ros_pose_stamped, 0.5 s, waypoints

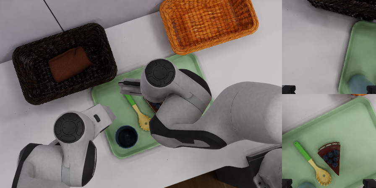R 346 -26 193, -4 2 -100, -42 -91 0, 78. L 303 204 192, 0 0 -100, 26 -97 0, 77. Camera 208 71 1427, 12 -5 -99, -32 -95 1
right_pose: {position: {x: 0.3457, y: -0.0257, z: 0.1932}, orientation: {x: -0.977, y: 0.212, z: 0.020, w: 0.005}}
right_gripper: {position: 0.0779}
left_pose: {position: {x: 0.3027, y: 0.2037, z: 0.1917}, orientation: {x: -0.992, y: -0.130, z: -0.001, w: 0.001}}
left_gripper: {position: 0.0771}

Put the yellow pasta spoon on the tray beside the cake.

right_pose: {position: {x: 0.3454, y: -0.0276, z: 0.2024}, orientation: {x: -0.977, y: 0.212, z: 0.002, w: 0.000}}
right_gripper: {position: 0.0775}
left_gripper: {position: 0.0780}
